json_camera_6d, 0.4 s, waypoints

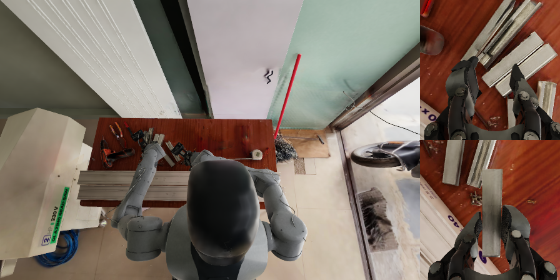R -135 103 1196, -43 -1 90, 59 -76 27, 26. L -372 30 1240, -37 -17 91, 79 -58 21, 41. Camera 1237, -2 -35 -94
{"right": {"position": [-0.135, 0.103, 1.196], "rotation": [-0.685, -0.648, -0.332, 0.587, -0.761, 0.275], "gripper": 0.026}, "left": {"position": [-0.372, 0.030, 1.240], "rotation": [-0.493, -0.796, -0.352, 0.785, -0.581, 0.214], "gripper": 0.041}}

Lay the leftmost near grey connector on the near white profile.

{"right": {"position": [-0.054, 0.174, 1.159], "rotation": [-0.832, -0.331, -0.446, 0.186, -0.923, 0.337], "gripper": 0.000}, "left": {"position": [-0.297, 0.080, 1.227], "rotation": [-0.543, -0.786, -0.295, 0.765, -0.608, 0.212], "gripper": 0.042}}
